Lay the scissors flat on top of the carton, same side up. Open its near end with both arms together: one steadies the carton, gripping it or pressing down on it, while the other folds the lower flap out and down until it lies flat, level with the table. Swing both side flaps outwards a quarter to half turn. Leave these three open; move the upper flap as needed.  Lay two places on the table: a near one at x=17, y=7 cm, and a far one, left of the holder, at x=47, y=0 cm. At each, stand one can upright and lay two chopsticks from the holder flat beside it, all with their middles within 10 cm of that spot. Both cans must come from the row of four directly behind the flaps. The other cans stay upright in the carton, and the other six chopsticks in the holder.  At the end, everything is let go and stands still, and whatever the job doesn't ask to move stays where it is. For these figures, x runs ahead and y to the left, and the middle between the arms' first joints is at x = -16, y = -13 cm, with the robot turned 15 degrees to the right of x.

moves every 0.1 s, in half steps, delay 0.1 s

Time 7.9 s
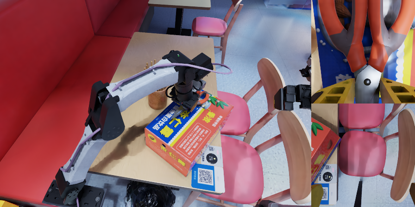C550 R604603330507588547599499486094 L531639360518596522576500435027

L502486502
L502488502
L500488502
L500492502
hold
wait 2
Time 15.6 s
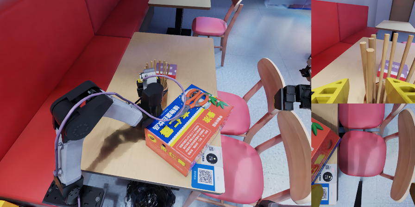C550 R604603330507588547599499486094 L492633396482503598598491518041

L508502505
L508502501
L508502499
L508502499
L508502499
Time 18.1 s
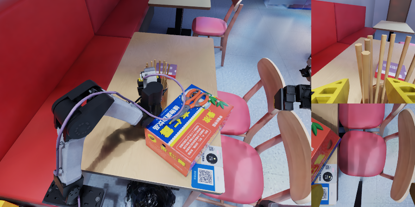C550 R604603330507588547599499486094 L493633396485503599598490515031

L500500500500500500481
L500500500500500500490
L500500500500500500490
L500500500500500500495
L500500500500500500490
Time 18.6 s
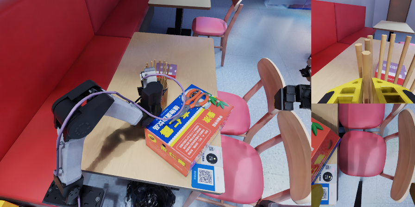C550 R604603330507588547599499486094 L493633396485503599598490515007

L498500500500500500493
L500500500500500500495
L500498500500500500495
L500498500500500500495
L508484495498500502495
L515470493496500504495
L515440491495500507495
L515412491495498507495
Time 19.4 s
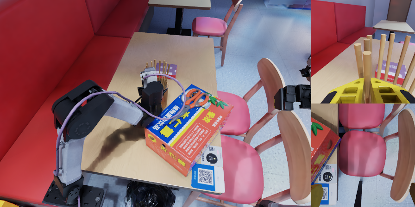C550 R604603330507588547599499486094 L494633396485505599599493515006

L509376491
L503356494500496502495
L497350492
L495350492
L493370491496498504495
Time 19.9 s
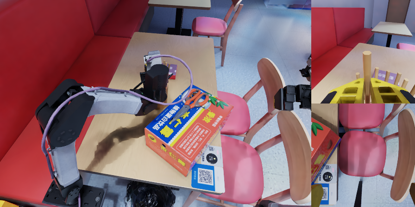C550 R604603330507588547599499486094 L497606396485504599599492515006

L491388491494498505495
L478432484484498524495
L470464481476498542495
L454490480467498541495
L446500485461498532495
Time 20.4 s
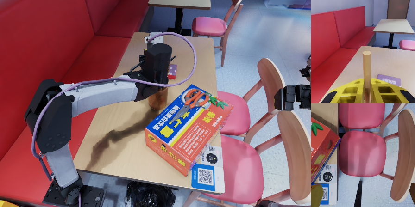C550 R604603330507588547599499486094 L496599395484512598599508515006

L439510495456498504495
L428518504452496478495
L419544513444494457495
L419568515437494443495
L426600525432494438495
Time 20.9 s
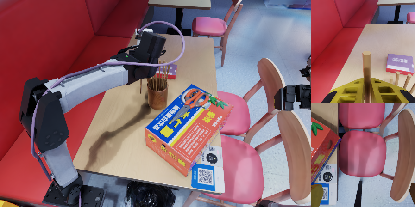C550 R604603330507588547599499486094 L483605400485541590599504515006

L439628532430496434495
L451652540430498434495
L462658542432498434495
L468644545436498433495
L472626549440498431495
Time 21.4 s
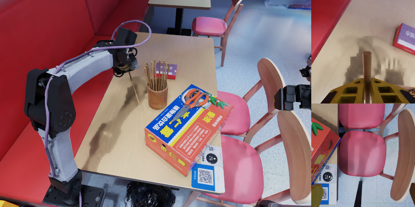C550 R604603330507588547599499486094 L467635410501578563594477527006

L473616553444498431495
L472616549442498433495
L475612540444498437495
L479604534445498441495
L494590519456500452495
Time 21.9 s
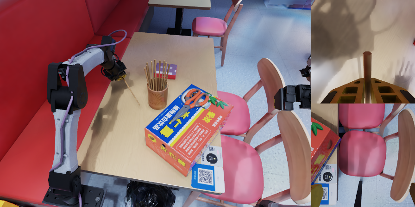C550 R604603330507588547599499486094 L456663426530589535579456543006

L505580510465500463495
L515564493474500474495
L520550494482500483495
L517534492489500489495
L512522495493498493495
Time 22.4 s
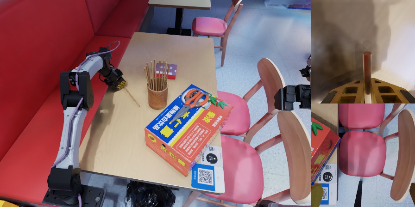C550 R604603330507588547599499486094 L456679429543587523572452549006

L508510497498498496495
L508510495
L505510492494498497495
L505510490492498499495
L503510488492498499514
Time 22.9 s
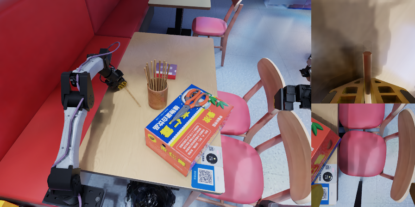C550 R604603330507588547599499486094 L456679430544586524572450548006

L503510488492498499514
L503510488492498501511
L496516482488496503500
L496516482488498503500
L496516482490498503500
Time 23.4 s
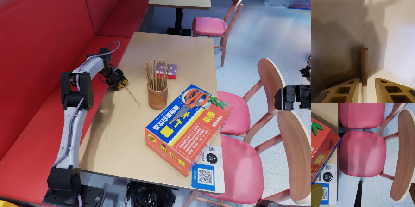C550 R604603330507588547599499486094 L457678430546585525570447548018

L492488479492498503500
L490462473492500503500
L494432460503504508500
L500404454515508509500
L512386457535516513500
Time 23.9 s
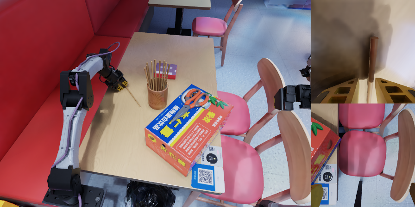C550 R604603330507588547599499486094 L456678422543589517572455553018

L526370482559524513500
L540356498584532515506
L547348506598538517506
L551340506608542519507
L553334507616544520500
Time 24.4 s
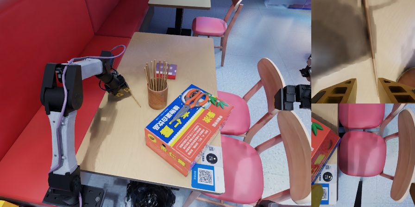C550 R604603330507588547599499486094 L463666405537588531585455527025

L555328505618544522505
L554322501620544521500
L556318499620546521505
L558316493620546519500
L555316489618544518505
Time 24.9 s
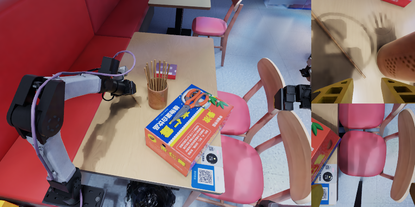C550 R604603330507588547599499486094 L474650393540569560592467478033

L555318485614542518500
L545332492602534513500
L536346497587526508500
L521372508566516502500
L511392513552510497500
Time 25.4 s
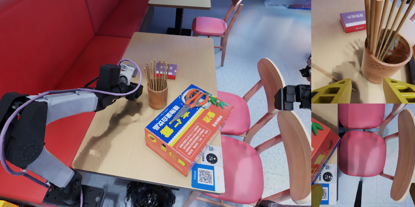C550 R604603330507588547599499486094 L482637387548548574586492449035

L505404516541506492500
L505412512535504491500
L505414512533504491500
L505414512531504491500
L505422510529502489500
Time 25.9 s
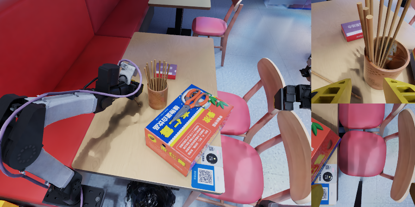C550 R604603330507588547599499486094 L482632388549542576585497447035

L505440510521502492500
L505462508513502493500
L503482506508502497500
L504490504
L504496502
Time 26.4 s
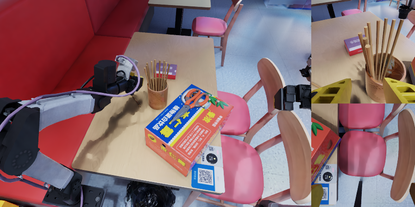C550 R604603330507588547599499486094 L482625389551532580584500446035

hold
hold
hold
hold
L507512507505500490500
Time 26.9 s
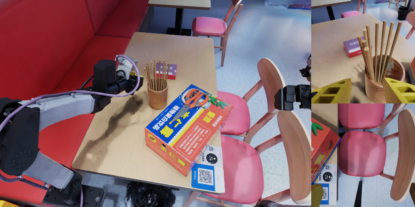C550 R604603330507588547599499486094 L483625389552532580584500446035

L513520513512500479500
L518534519517500470500
L520542520519500466500
L522526522523500464500
L522506522529500459500
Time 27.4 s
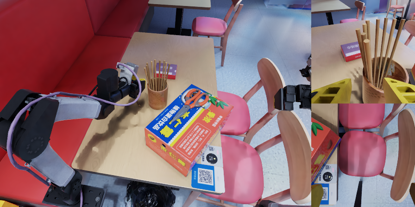C550 R604603330507588547599499486094 L485633392554519582584494446035

L520488520527500465500
L518484519522500472500
L516480517514500481500
L516486519509500487500
L516490523503500492500
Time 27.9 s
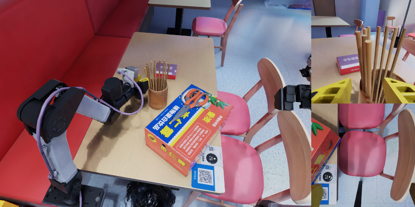C550 R604603330507588547599499486094 L489633396556502583582489444035

L516498523
L512506517
L507514509
L503516506
L502514504
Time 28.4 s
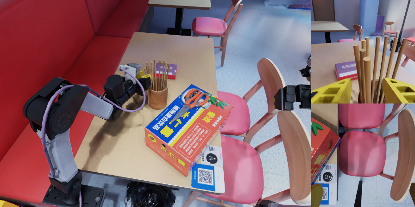C550 R604603330507588547599499486094 L491631399557499582582489444035

L502516504
L502516504
L502512504
L500506502
hold
hold
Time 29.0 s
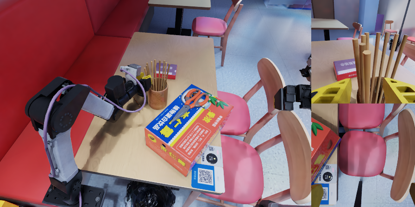C550 R604603330507588547599499486094 L491633399557500582582487444035

hold
L498500502500498500486
L498500502500498500486
L500500500500498500483
L500500500500500500490
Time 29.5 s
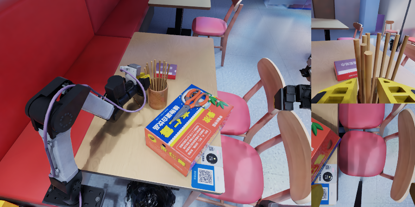C550 R604603330507588547599499486094 L491633399556500583582487444018

L500500500500500500490
L500500500500500500495
L500500500500500500490
L500500500500500500493
L500500500500500500495
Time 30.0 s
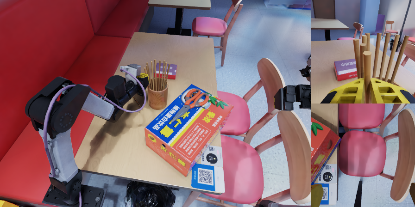C550 R604603330507588547599499486094 L491633399556500583582487444006

L500500500500500500495
L500500500500500500495
L501486492498500502495
L503470486494500503495
L502442482492500505495
L502414482494500505495
L501390486
L499388488492500505495
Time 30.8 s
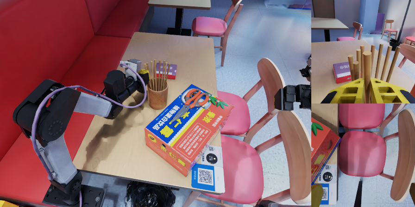C550 R604603330507588547599499486094 L492620397556500583582487444006

L497392488488500505495
L497394488487500507495
L497412488487500507495
L497432488487500507495
L483476489487500529495
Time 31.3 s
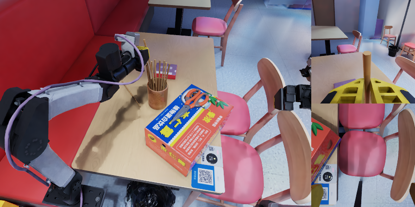C550 R604603330507588547599499486094 L493595397556499583582487444006

L471506491488498551495
L449534492472494551495
L429550494456488542495
L416570499437480520495
L414586500424474501495
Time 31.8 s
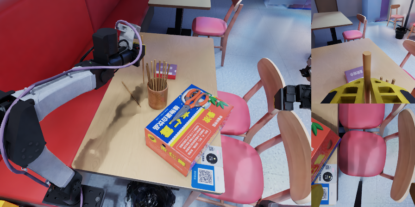C550 R604603330507588547599499486094 L486597399550524583586495449006

L416614507414470485495
L421638517408466478495
L426668527405466472495
L432678528405466470495
L438674528409468466495
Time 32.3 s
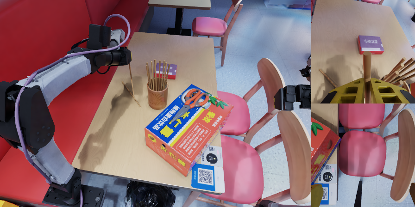C550 R604603330507588547599499486094 L469620408537559572592466480006

L440662529413468466495
L442654527414468463495
L444650527414466463495
L448646521415468465495
L451644512415468465495
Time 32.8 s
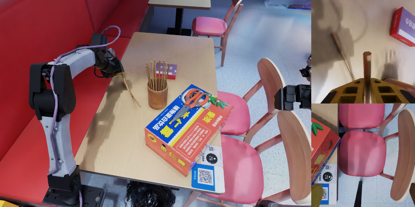C550 R604603330507588547599499486094 L456652422537581546583449523006

L468630499427476470495
L481618486440482475495
L502594474456490484495
L514576475471496489495
L514554475481498492495
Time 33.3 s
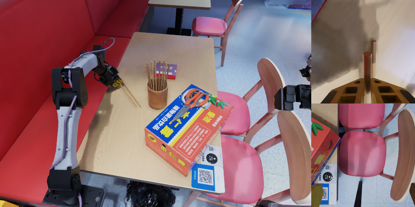C550 R604603330507588547599499486094 L451675427542587526573451547006

L508542481487500493495
L507528483489500493495
L506526479490500495495
L504524478488500495495
L502522478490500497495
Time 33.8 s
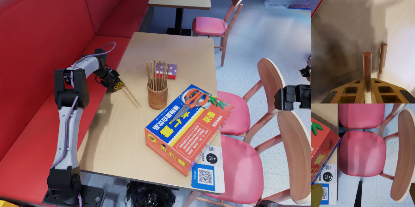C550 R604603330507588547599499486094 L451678427543586526571449549006

L500522476488502497514
L502522476488502497514
L502520478490502499511
L502516478490502499500
L502516478490502499500
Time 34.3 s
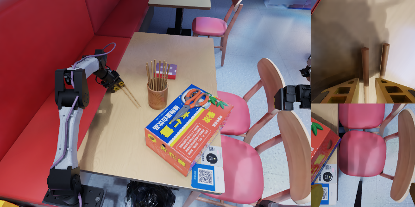C550 R604603330507588547599499486094 L452678427544586526571449549018

L500516480490502499500
L498492474490502499500
L491466471490500501500
L500434460503506506500
L510402451515512509500
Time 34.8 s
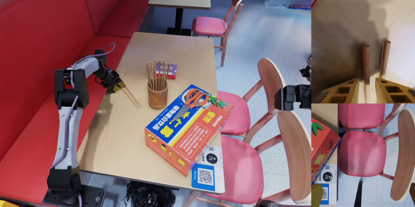C550 R604603330507588547599499486094 L452678424545586522571450550018

L524380454540518517500
L538364479564524520500
L556352497586532522507
L561346513600536523507
L560346517607536525507
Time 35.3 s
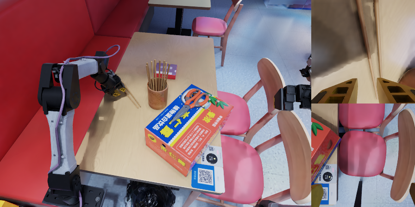C550 R604603330507588547599499486094 L460666405541586530583451528024

L556344517611536526500
L558338519611536524505
L560332517613536524500
L561328513612536522505
L563326504612536522500
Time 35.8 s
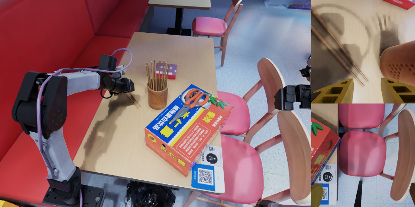C550 R604603330507588547599499486094 L472652397541571557591462481032

L560326503610534520500
L558326501606532519500
L547338506593524512500
L537352509581518507500
L520376516560508501500
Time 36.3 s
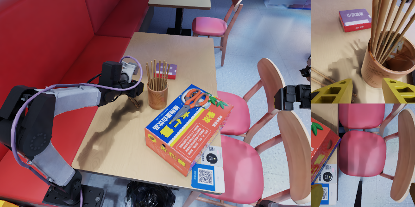C550 R604603330507588547599499486094 L484638391550548572585489448033

L508394517546502498500
L502406518536498495500
L501410516531498491500
L501412514529498491500
L503414514529498489500
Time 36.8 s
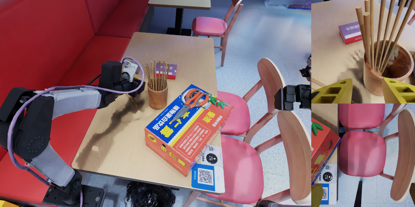C550 R604603330507588547599499486094 L484635392550543575584496446033

L503422512525498490500
L503442512519498492500
L503468508512500495500
L503484506
L502492504
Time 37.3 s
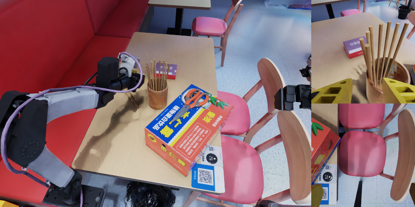C550 R604603330507588547599499486094 L484625393551532579584499446033

L502496504
hold
hold
hold
L500506500
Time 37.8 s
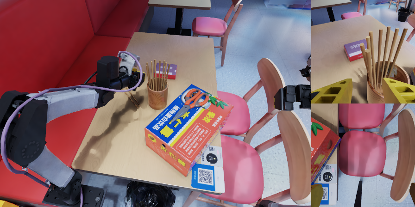C550 R604603330507588547599499486094 L484624393552531580584499446033

L500506500
L500506500
L500506500
L498506500
L498506500
L500506500
L500506500
L500506500
L500506500
L508514505505496493500
L515524511513494485500
L520534516520492476500
L520538516522492472500
L516522521527490469500
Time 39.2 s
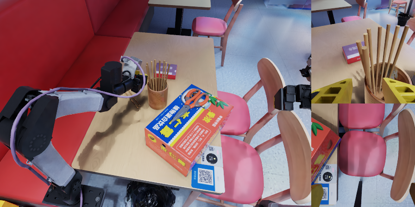C550 R604603330507588547599499486094 L488632396552525582585497447033

L516500521531490467500
L514484521528492471500
L510478517522494476500
L508476517517494482500
L508478519511496487500
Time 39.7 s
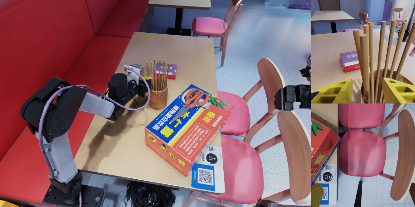C550 R604603330507588547599499486094 L491635400551509586586493450033

L512482521507498491500
L512486519505498493500
L507492511
L503498506
hold
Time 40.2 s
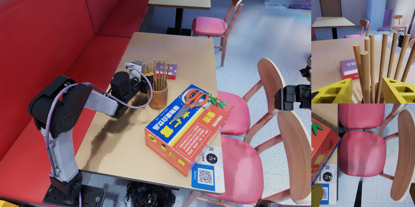C550 R604603330507588547599499486094 L493633403551505586586493450033

hold
L500500500500498496488
L500500500500498496488
L500500500500498498484
L500500500500500498490
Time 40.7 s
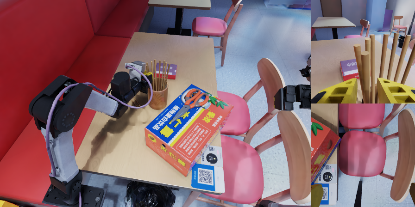C550 R604603330507588547599499486094 L493633403550504586586492450018

L500500500500500498490
L500500500500500500495
L500500500500500500490
L500500500500500500493
L500500500500500500495
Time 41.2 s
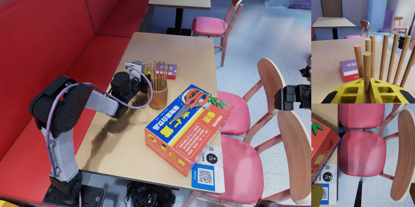C550 R604603330507588547599499486094 L493633403550504587586491451005

L500500500500500500495
L500500500500500500495
L503486492496500502495
L507472483494500503495
L506442481492500505495
L504414480492500505495
L499386486494500503495
L497382486494500503495
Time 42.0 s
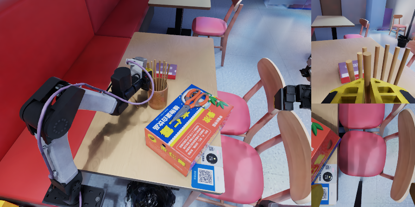C550 R604603330507588547599499486094 L495621401550505586586491450005

L497386488490500505495
L497392486489500507495
L497410488487500507495
L495426486487500507495
L484470481478498524495
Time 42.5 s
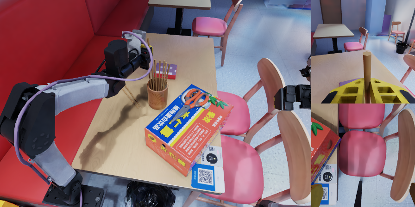C550 R604603330507588547599499486094 L495596402551503586586491450005

L476502478471498541495
L462524477462498552495
L452534478457498556495
L436556484444494551495
L419580495434490544495
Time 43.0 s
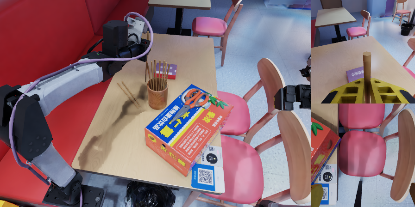C550 R604603330507588547599499486094 L492592400547528584587501451005

L403624495419484541495
L394660481407484538495
L393680445405484535495
L390678419410484530495
L397670399418486523495
